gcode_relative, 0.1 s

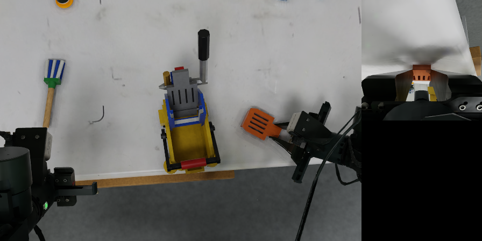R 410 -178 13, 38 72 -57, -89 46 -1, 27. L 320 244 150, 42 0 -91, 0 100 0, 26. Camera 261 33 759, 24 -1 -97, -2 -100 0

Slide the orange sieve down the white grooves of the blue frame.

T1 G91 G1 X0.2 Y-0.2 Z5.8 A0.0 B0.0 C0.0 S0.0
T2 G91 G1 X0.0 Y0.0 Z0.0 A0.0 B0.0 C0.0 S26.5
